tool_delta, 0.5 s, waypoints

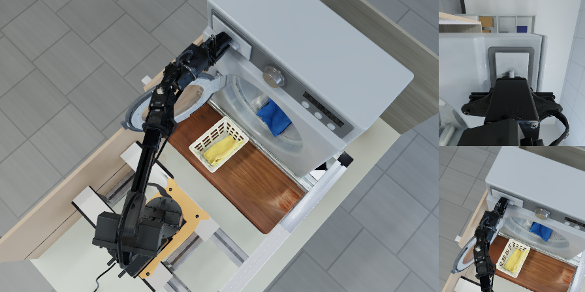R 8 635 379, 68 1 74, 1 -100 1, 7. Camera 1061, 0 97 25, 100 0 0

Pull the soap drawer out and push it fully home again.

R501500501500500498529
